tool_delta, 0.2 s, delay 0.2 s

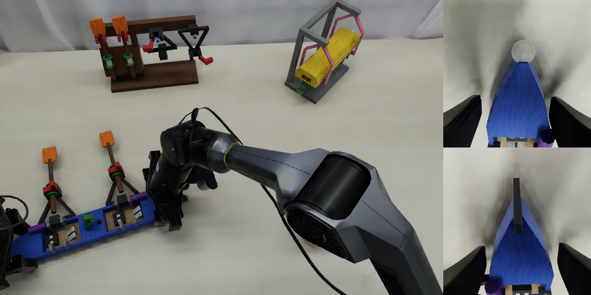R -119 687 278, -32 94 -12, 32 -1 -95, 67. L -357 686 190, 26 96 8, -34 1 94, 67. Camera 713, 1 85 52, 100 -2 0

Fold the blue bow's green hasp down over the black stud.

R502501489500500499501 L503502490499502500501
